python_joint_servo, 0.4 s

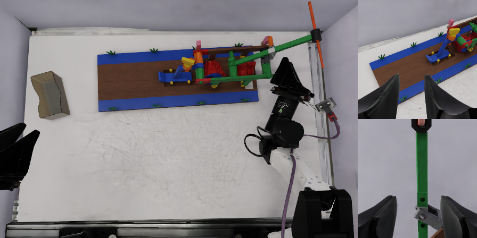R joints 1 116 56 78 20 48, 546 -325 231, 89 -32 32, 5 -63 -78, 47. L joints 10 67 89 -28 36 -2, 340 264 444, 89 -44 -9, -43 -90 9, 23. Camera 310 -6 841, 13 -1 -99, 0 -100 1
right.servo_j([0.020, 2.021, 0.975, 1.370, 0.352, 0.836])
right.gripper.move(0.047)
left.servo_j([0.172, 1.177, 1.556, -0.486, 0.624, -0.033])
left.gripper.move(0.023)

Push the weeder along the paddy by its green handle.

right.servo_j([0.018, 2.030, 0.978, 1.369, 0.347, 0.833])
right.gripper.move(0.048)
left.gripper.move(0.024)
